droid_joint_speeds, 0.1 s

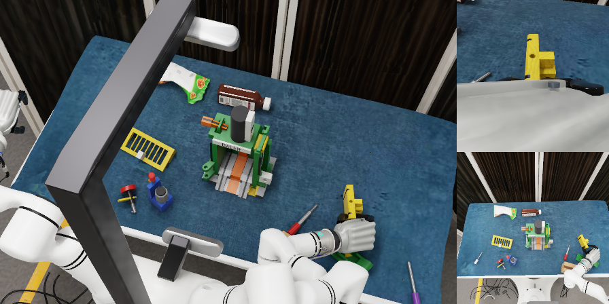R joints 27 -113 33 -85 -18 103 -5, 411 -352 55, 83 26 -50, 30 -95 1, 17, tips -14 81 137, -25 116 136, -27 81 80, -45 84 77, -63 89 72. L joints -7 -43 -1 -118 67 86 25, 316 492 271, 46 -10 -88, 88 20 43, 52, tips 12 67 143, 25 135 142, 30 85 81, 49 88 78, 67 93 74. Camera -295 -242 1502, 47 16 -87, 31 -95 0

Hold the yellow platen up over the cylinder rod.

[0.03, 0.21, 0.12, -0.56, 0.10, 0.32, -0.27, 1.00, 0.000, 0.000, 0.000, 0.000, 0.000, 0.000, 0.000, 0.000, 0.000, 0.000, 0.000, 0.000, 0.000, 0.000, 0.000, -0.02, -0.16, -0.14, -0.12, -0.36, 0.15, 0.10, 0.64, 0.004, 0.015, -0.004, 0.000, -0.022, -0.004, 0.000, 0.000, 0.000, 0.000, 0.000, 0.000, 0.000, 0.000, 0.000]
